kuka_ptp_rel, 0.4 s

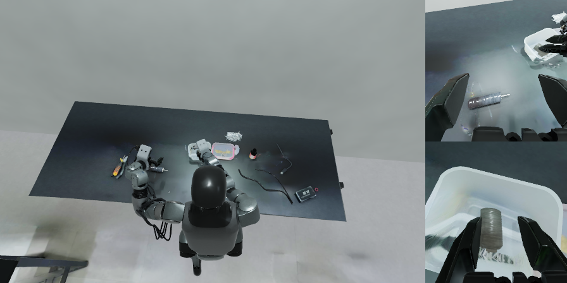R joints -75 19 -10 62 -11 36 0, 402 65 33, 64 30 -71, 43 -90 1, 41. L joints -23 53 36 -24 -4 82 -67, 290 285 190, 74 -30 -60, -34 -94 4, 82. Camera -183 3 1197, 49 0 -87, 3 -100 2

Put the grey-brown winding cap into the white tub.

R: PTP_REL {A1 6.21, A2 1.35, A3 6.19, A4 -32.50, A5 -2.41, A6 27.29, A7 4.83}
R: GRIP(41.7)
L: GRIP(81.8)
